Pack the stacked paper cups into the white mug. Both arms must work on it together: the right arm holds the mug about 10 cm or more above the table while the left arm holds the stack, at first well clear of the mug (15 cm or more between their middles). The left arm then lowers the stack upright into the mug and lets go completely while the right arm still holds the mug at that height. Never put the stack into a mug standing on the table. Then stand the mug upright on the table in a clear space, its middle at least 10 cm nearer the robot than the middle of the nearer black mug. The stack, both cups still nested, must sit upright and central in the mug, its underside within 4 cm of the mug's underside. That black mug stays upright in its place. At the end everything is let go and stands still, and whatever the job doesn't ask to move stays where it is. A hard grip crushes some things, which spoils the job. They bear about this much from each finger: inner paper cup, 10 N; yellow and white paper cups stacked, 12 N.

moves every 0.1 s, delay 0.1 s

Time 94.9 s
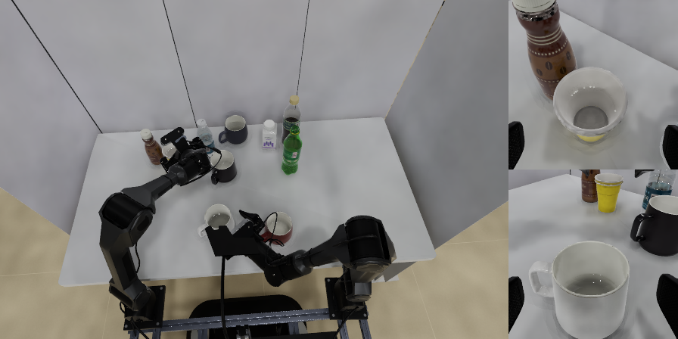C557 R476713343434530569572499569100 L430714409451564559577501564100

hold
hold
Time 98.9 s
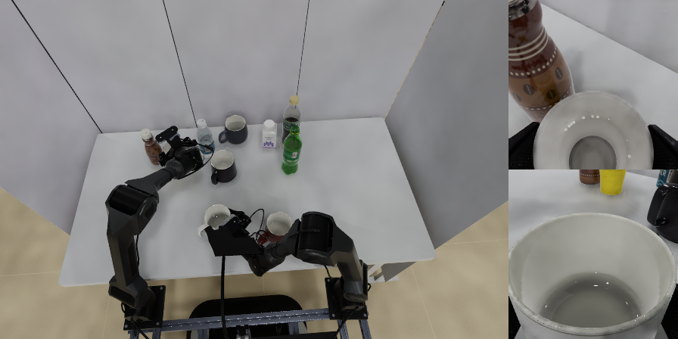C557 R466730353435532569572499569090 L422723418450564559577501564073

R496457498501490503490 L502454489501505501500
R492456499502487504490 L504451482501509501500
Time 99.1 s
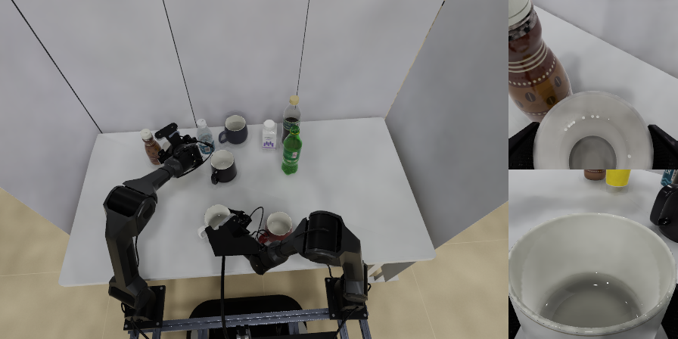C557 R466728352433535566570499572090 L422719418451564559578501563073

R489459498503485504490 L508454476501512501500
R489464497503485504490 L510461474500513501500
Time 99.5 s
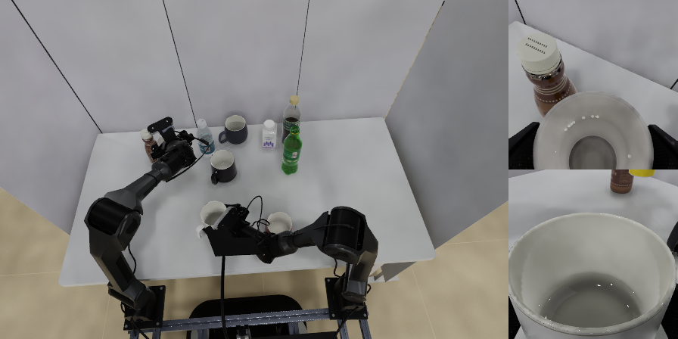C557 R464721351423536553557499582090 L424704412458563565584501554073

R486463497502486506490 L515467472500516500500
R485459497503486507490 L515467472500517500500
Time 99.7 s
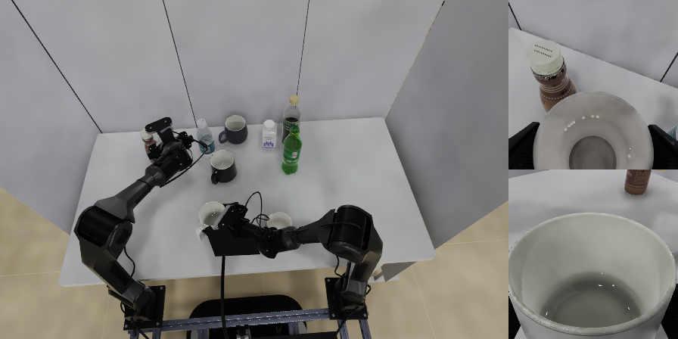C557 R463719350420538546549500587090 L426699407463563568588501547073

R483457497503486507490 L516468471500518500500
R484457498503488508490 L515471472500516500500
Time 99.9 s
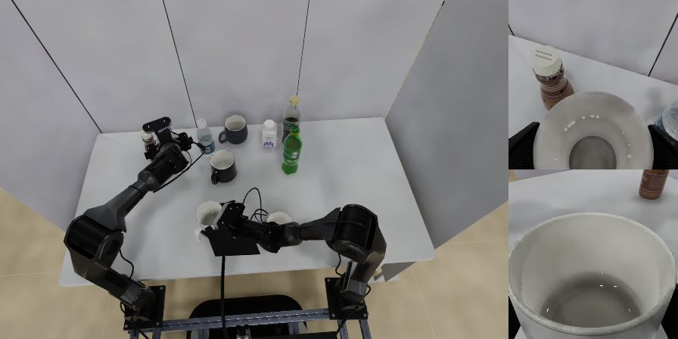C557 R461717349416538539542500591090 L428693403469563571592501539073

R485458498503489508490 L515472473500516500500
R487459499503490508490 L514475475500515500500
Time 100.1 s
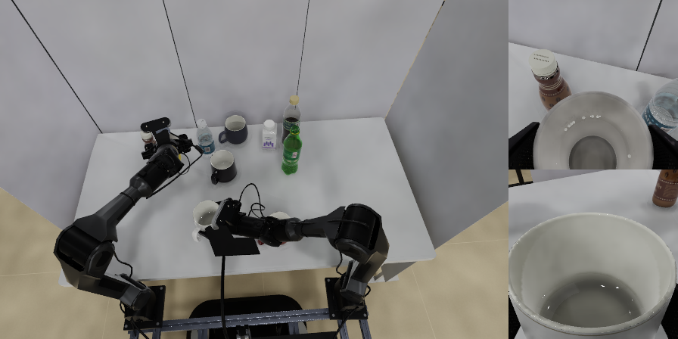C557 R459714348413538532535501594090 L430689399475563573595501531073

R488461499503491508490 L512478477500513500500
R489462500503493508490 L510482480500511500500
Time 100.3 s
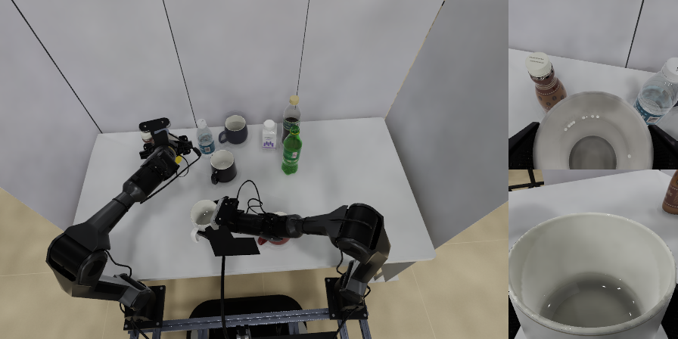C557 R458712347412538527530501596090 L432684396481563575597501524073

R491466501502495508490 L507489486500508500500
R489463500502493508490 L507486482500509500500
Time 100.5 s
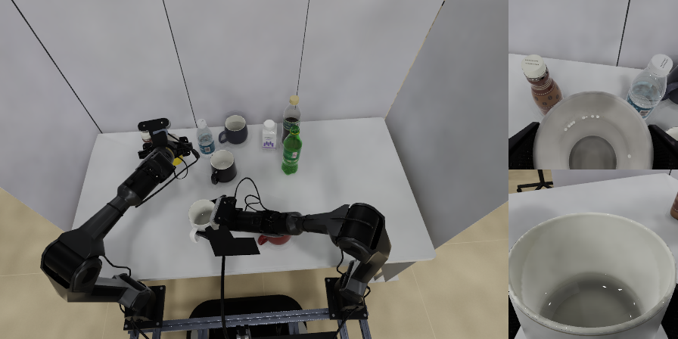C557 R457711346410538523525500597090 L433682393485563576598501519073

R487458499502491508490 L510481477500512500500
R489461499502492508490 L508484481500510500500
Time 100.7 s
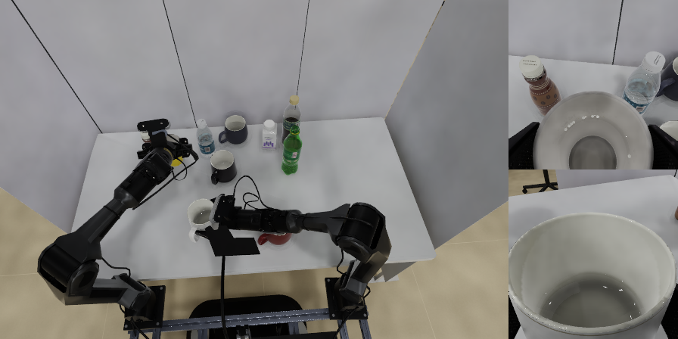C557 R456709346409537520522501598090 L434680391488564576599501515073

R492466499502496508490 L505490488500506500500
R495471501502499508490 L503495494
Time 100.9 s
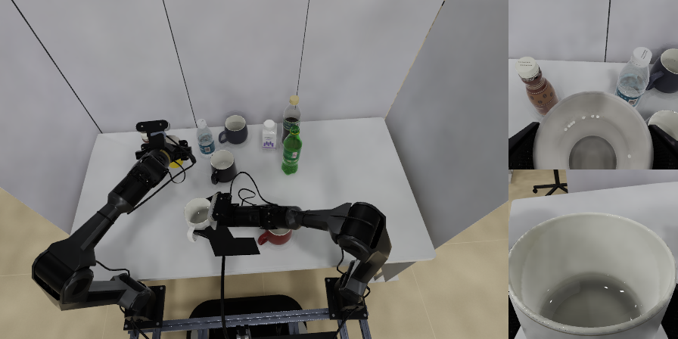C557 R455707346409537516517501599090 L436678388492564577600501509073

R495471502502500508490 L503496496
R495471502502500508490 L503495496
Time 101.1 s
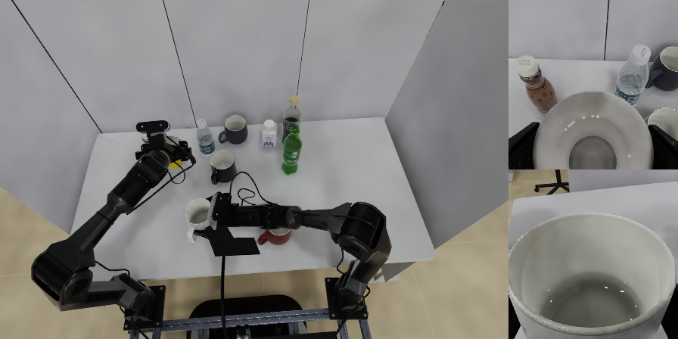C557 R455707345409538515517501599090 L436678388492564576600502509073

R495471502502500508490 L502495497
R495475502502500507490 L501496497
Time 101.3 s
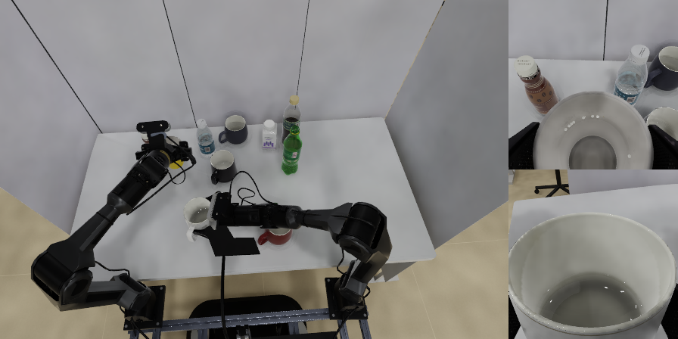C557 R455705346408536515517500599090 L436677388493564576600501508073

R497483501501500505490 L501497498
R499492500 L501498499
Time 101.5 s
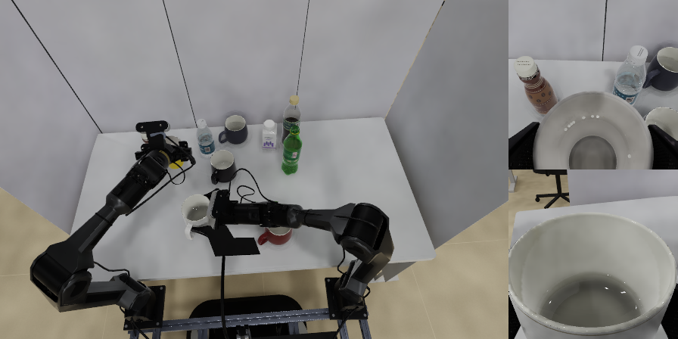C557 R454701346407532515516500599090 L436677387493564577600501508073

R500498501
hold
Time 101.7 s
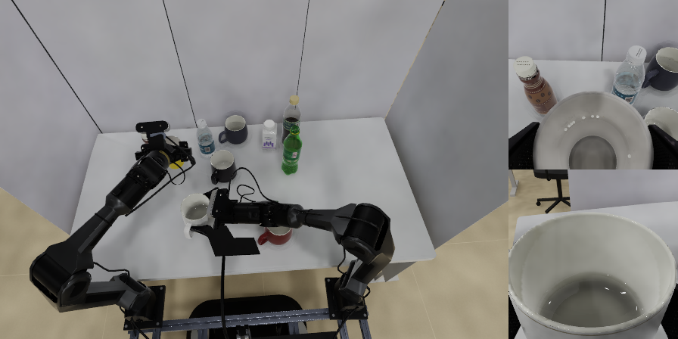C557 R454700346406531515516499599090 L436677387494564577600501508073

hold
hold
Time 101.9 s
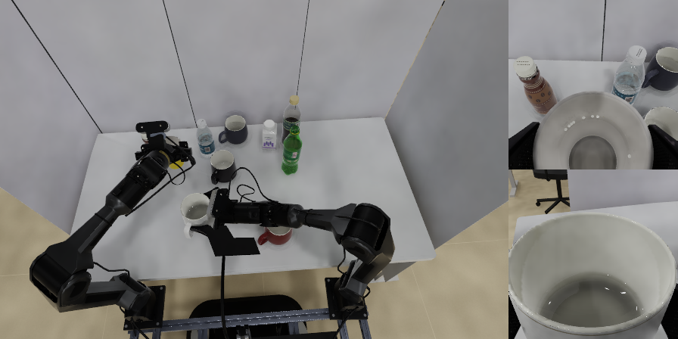C557 R454700346406531516516500599090 L436677387494564577600501508073

hold
L503494494501504500500
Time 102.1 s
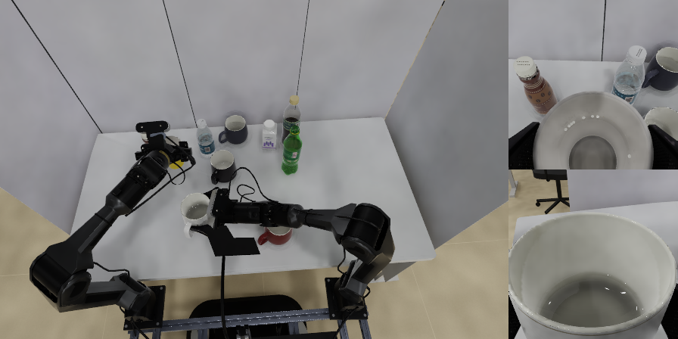C557 R454700346406531516516500599090 L436677387494564577600501508073

L506489488501508500500
L511483478501513500500
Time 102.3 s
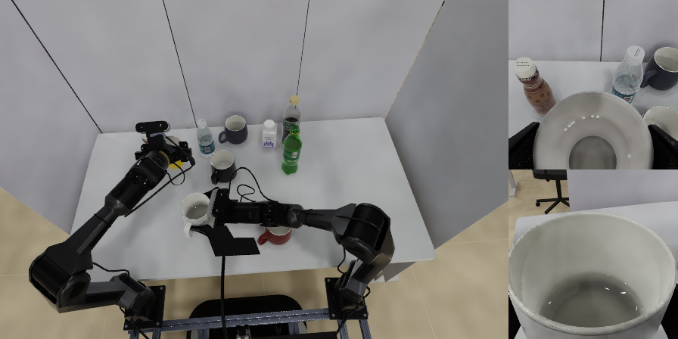C557 R454700346406531516517500599090 L437676386495563577600501506073

L514479472500516500500
L516477467500518500500
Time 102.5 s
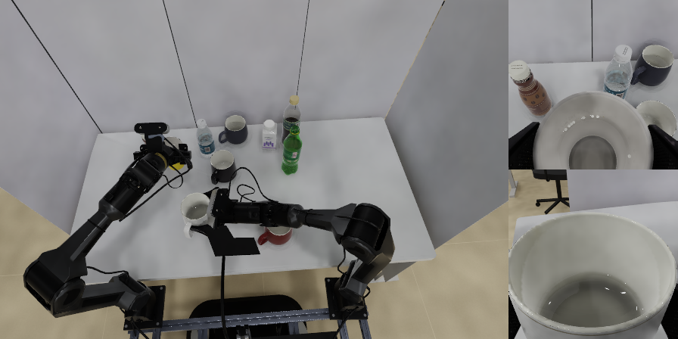C557 R454700346406531516517500599090 L439672383501563578600501498073

L517477465500520500500
L518481463500521501500
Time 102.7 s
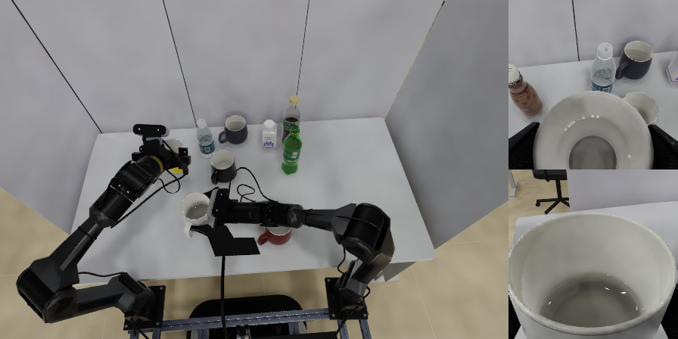C557 R454700346406531516517500599090 L442668377510563577599500488073

L518484463499521501500
L518491462499521501500
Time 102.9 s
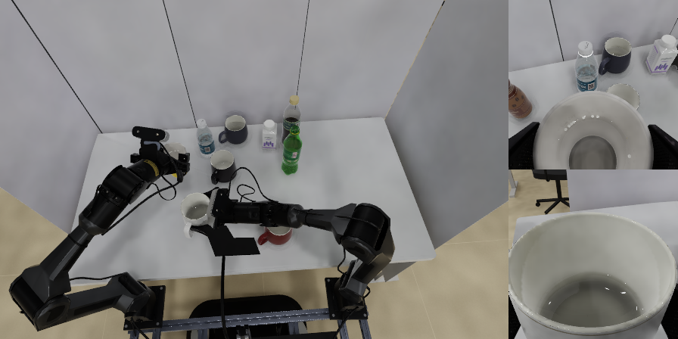C557 R454700346406531516517500599090 L445664371519563576597501476073

L519497462499521500500
L518504464499520500500
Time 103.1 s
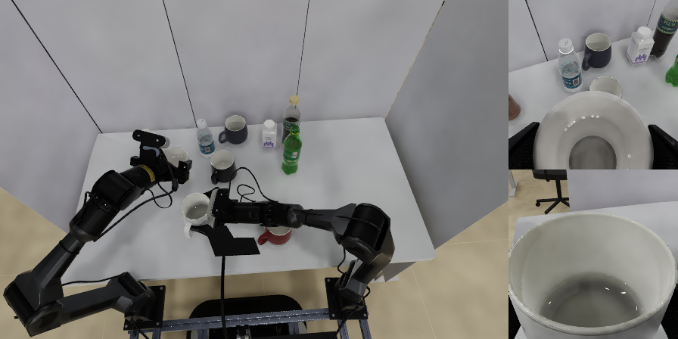C557 R454700346406531516517500599090 L448662365527563573593501464073

L516510469499518501500
L514512474499515501500
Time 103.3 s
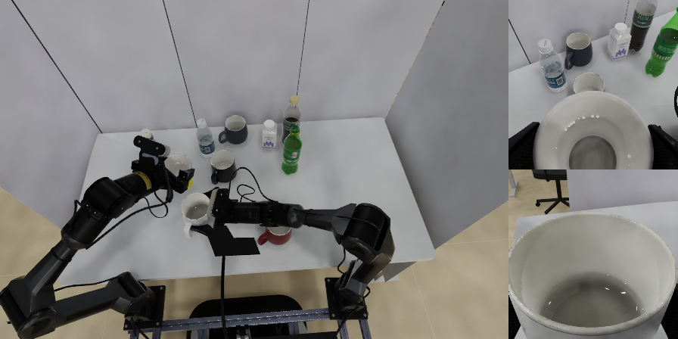C557 R454700346406531516517500599090 L451662359536562570589501454073

L510509484499509501500
L508508488499507500500
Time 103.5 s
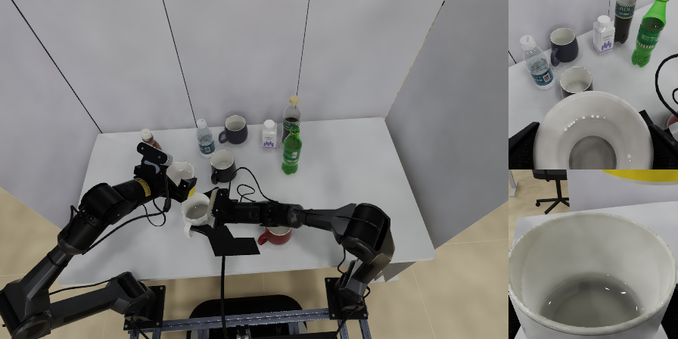C557 R454700346406531516517500599090 L453663354541563566585501447073

L507508489499506500500
L507509489499507500500
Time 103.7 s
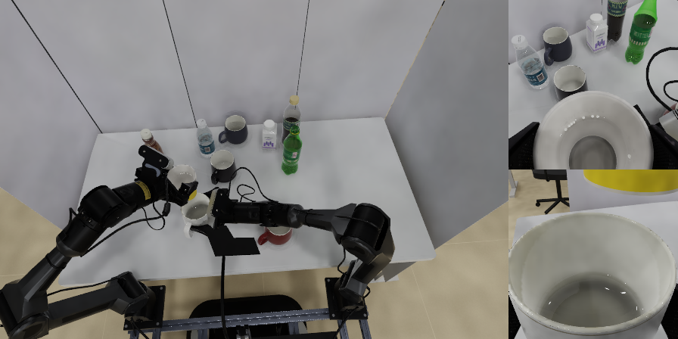C557 R454700346406531516517500599090 L453664353543563565583501444073

L507507490499506500500
L507506492500505500500
